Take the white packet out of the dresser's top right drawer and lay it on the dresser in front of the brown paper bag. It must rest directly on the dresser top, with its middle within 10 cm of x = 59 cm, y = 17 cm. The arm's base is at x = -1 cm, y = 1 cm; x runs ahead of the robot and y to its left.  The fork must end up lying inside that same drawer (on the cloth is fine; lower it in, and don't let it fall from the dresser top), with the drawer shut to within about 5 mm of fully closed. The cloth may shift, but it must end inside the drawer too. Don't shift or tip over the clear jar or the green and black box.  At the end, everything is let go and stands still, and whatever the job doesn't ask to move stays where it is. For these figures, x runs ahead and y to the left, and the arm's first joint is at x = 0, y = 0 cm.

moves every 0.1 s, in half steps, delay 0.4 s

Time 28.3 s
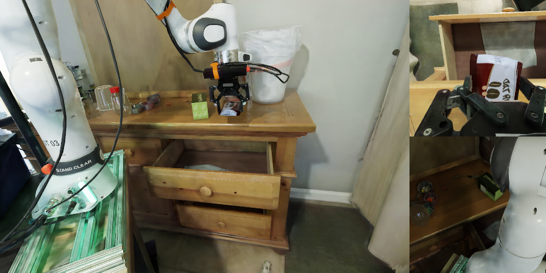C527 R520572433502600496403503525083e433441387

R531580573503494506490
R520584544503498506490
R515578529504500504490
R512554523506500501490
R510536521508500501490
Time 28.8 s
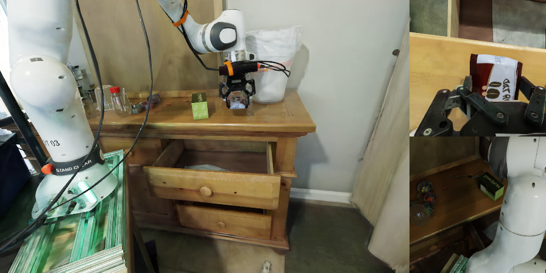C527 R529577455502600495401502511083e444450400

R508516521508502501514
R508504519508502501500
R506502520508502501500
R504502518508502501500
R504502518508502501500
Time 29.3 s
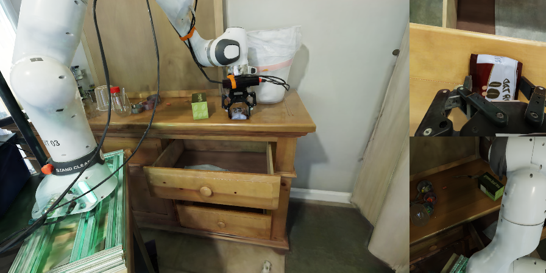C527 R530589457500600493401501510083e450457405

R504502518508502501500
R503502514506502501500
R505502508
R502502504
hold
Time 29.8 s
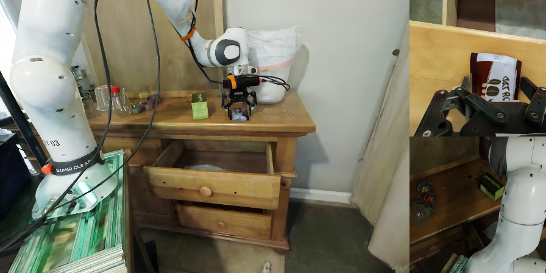C527 R531589458500600494401501511088e450457405

hold
hold
hold
hold
hold
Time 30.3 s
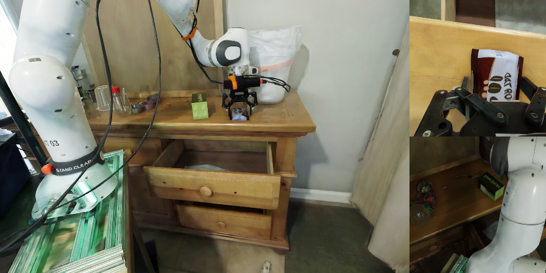C527 R531590460499600496401500511088e451458405

R500490500
R500482500
R500456498
R496434496
R479390494500492500500
R461352492498484502500
R432340498498476500500
R406342503498472500500
R371382514498460498487
R346420524496452498487
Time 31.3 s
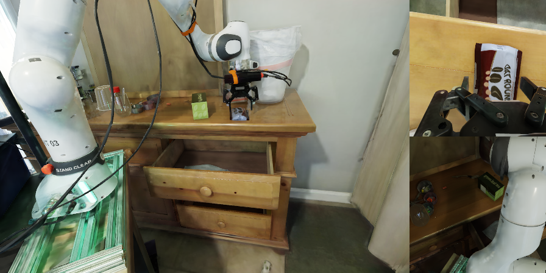C527 R532582461500600498400501510088e448455403

R327458536496444496481
R319478545496442496490
R329488560497440494483
R342492573499440492492
R364498591501440490487
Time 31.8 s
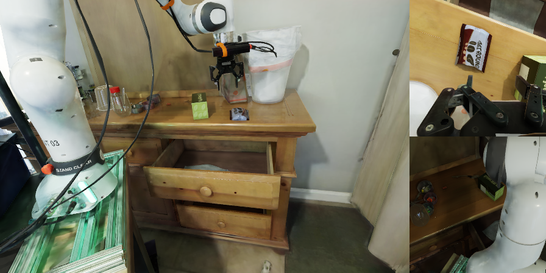C527 R517559470501600501401501488074e436444396

R379502606501440490495
R402514614501442492490
R421526620501442492494
R455552619499456494491
R481576618499470494495
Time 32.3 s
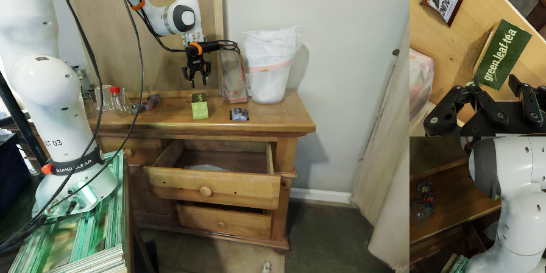C527 R486557488502600503412503452053e426441395

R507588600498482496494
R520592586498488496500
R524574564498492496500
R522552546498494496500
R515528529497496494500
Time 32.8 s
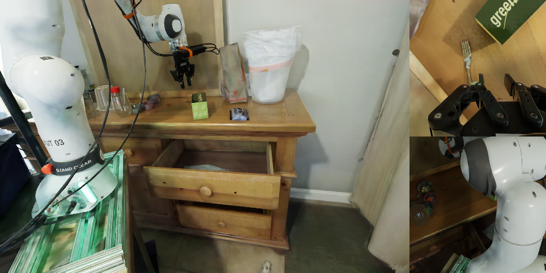C527 R471562508503600506430506429040e428445404

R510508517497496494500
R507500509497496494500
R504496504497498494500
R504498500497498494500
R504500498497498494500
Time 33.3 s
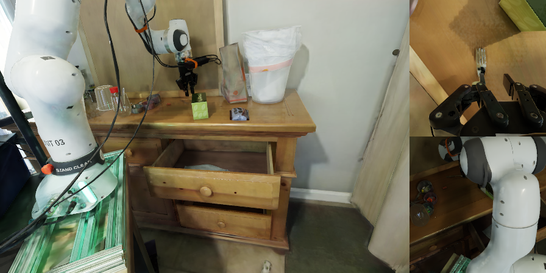C527 R473574518502600506432506427037e434454415

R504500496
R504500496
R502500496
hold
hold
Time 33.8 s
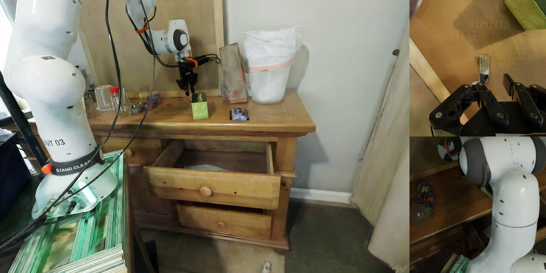C527 R473574519504600506434507425037e434455416

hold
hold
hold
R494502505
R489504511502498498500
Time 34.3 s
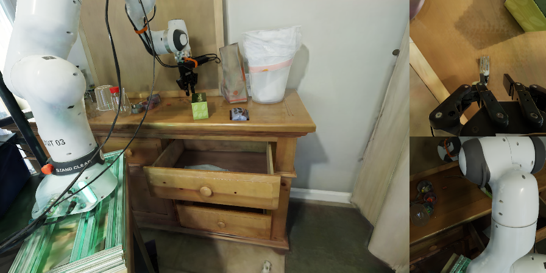C527 R474574519505600505434507425037e434455416

R478508526506494495500
R471512539507492493500
R466516547511492493500
R465520552511492493500
R470528547511492493495
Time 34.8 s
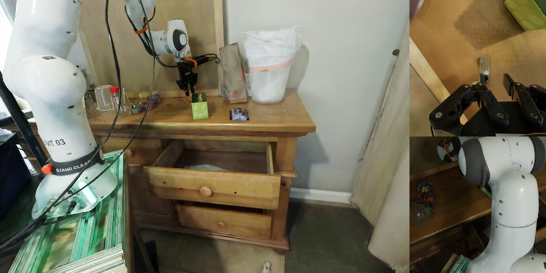C527 R473574519505600505434508425037e434455416

R476536542512492495495
R487550531508494497500
R496562520506498497500
R503556514
R505546512
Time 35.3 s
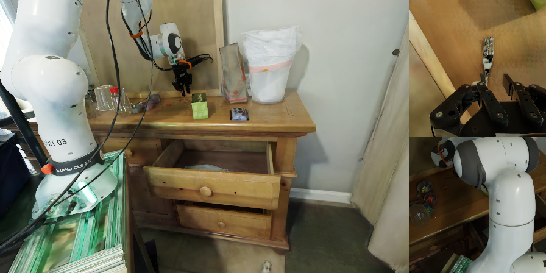C527 R466576527510599510438514423034e432456419

R505528512504500500492
R503512512504500500492
R503504514504500500495
R503504512
R503504512
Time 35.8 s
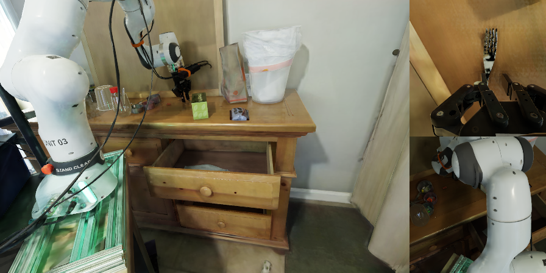C527 R465585528511599511439516422031e433460423

R503504512
R501504510
R501504506
R500504504
hold
R500504500500500502476
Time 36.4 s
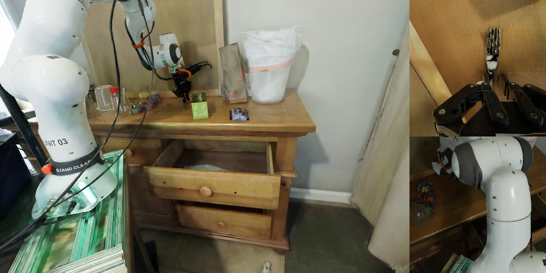C527 R465586529511599512439517422024e433461423

R500504498500500502476
R500504498500500502480
R500502498500500500490
R500502498500500500492
R500502498500500500492
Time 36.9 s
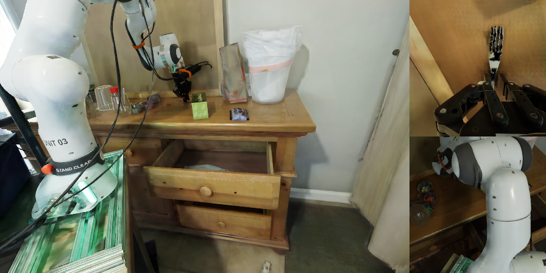C527 R465586530511599513439517422016e433461424

R500502498500500500492
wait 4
R497492494
R497484490
R497466484
R494450476
R494440474
R491434471
R489444473
R487456473
R488468475
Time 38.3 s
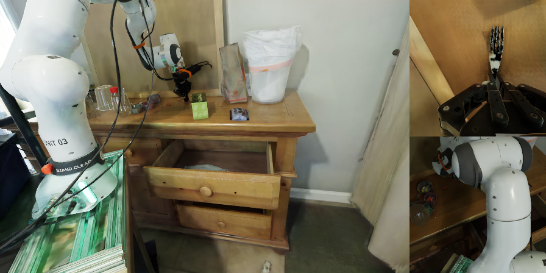C527 R466585530511598514439518422008e433461423

R488474477
R488474481
R488474481
R490474483
R493480487
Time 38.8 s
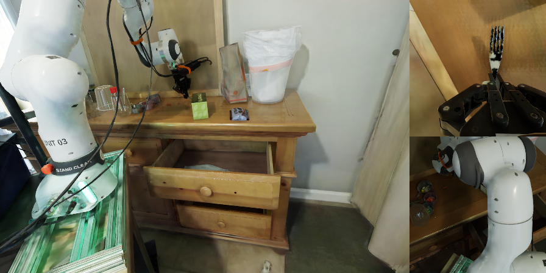C527 R466581529512598515439519423008e432458420

R495488492
R498498496
R500504500
R502508502
R503506506
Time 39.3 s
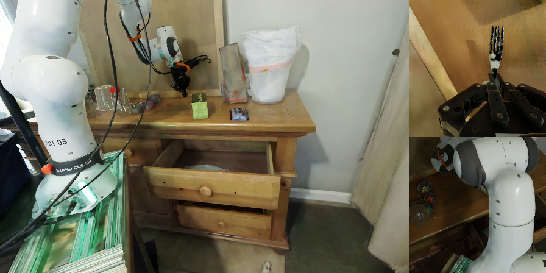C527 R465577526511598513439518423008e431456418

R503504508
R501504508
R501504508
R501504508
R501504508
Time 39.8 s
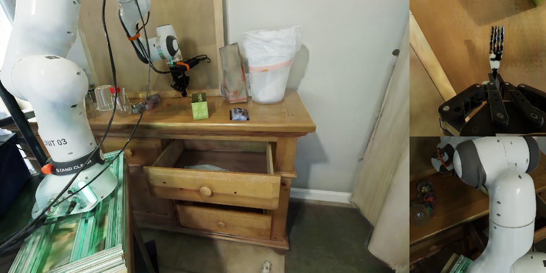C527 R464577525511599513439517422008e431455418

R501504508
R501502508
R503502508
R503500508
R503500506
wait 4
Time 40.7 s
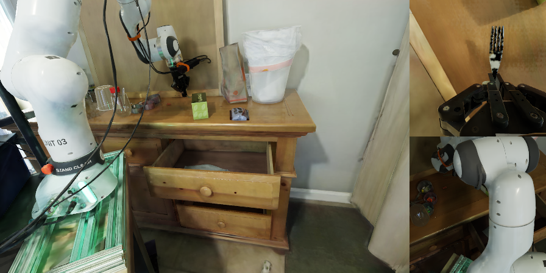C527 R465577526511599513439517422008e431455418

R497486492500502502492
R495472484500506502492
R489434467500514502492
R485398445500522502492
R481386403498538504492
R480386367496552504492
R481416323497570506492
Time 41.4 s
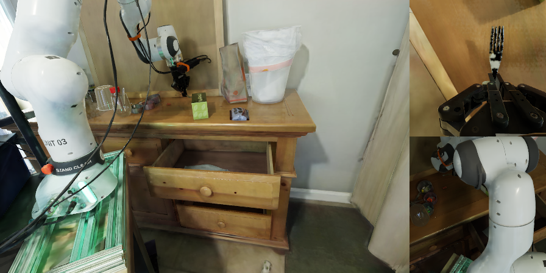C527 R464577527510599514438517423008e431455417

R483444293495582509492
R487468272495590511492
R492478266495594511492
R500484265497594510492
R504486269499594508492
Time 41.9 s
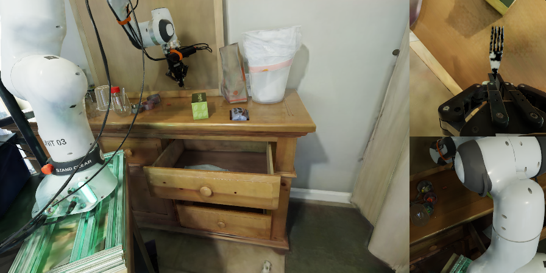C527 R463560515510599513420516442008e424445405

R511492274499590508492
R518498279499588508492
R524504285499588508492
R526508289499588508492
R528522303499586508492
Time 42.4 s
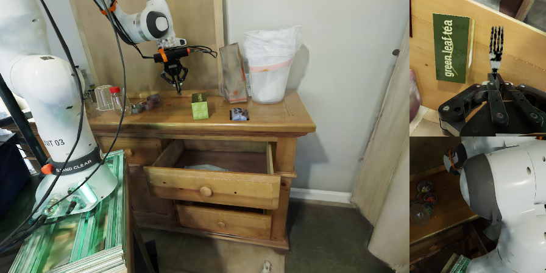C527 R465558480507600507401508492008e413435384

R527534319499586508492
R528564351501574508492
R533592378501560506492
R536628414501550506492
R538658438499546506492
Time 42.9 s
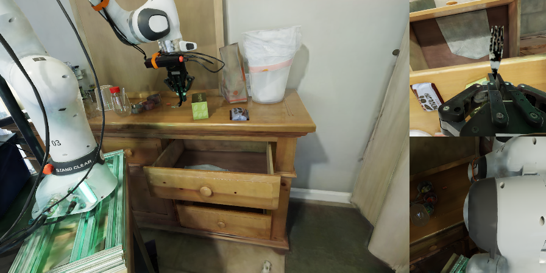C527 R474560446504600503410502543008e404433369

R535678465497538506492
R530690479497530506492
R520692496495520507492
R517688508495514507492
R513684515492510505492
